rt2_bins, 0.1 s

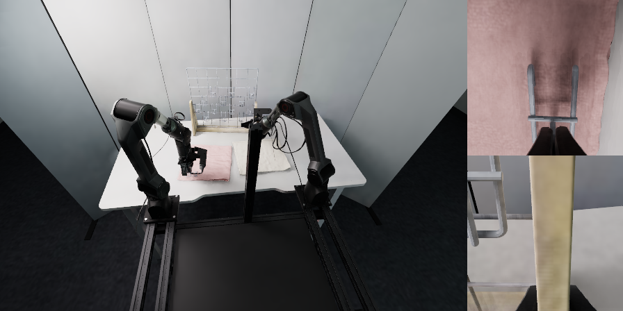R 475 -149 88, 91 -11 -41, -12 -99 1, 11. L 188 211 49, 6 0 -100, -99 9 -6, 2. Camera -487 81 780, 71 -8 -70, -11 -99 0

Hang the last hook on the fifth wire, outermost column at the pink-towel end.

0 128 128 128 128 128 128 255 129 128 131 128 128 128 255
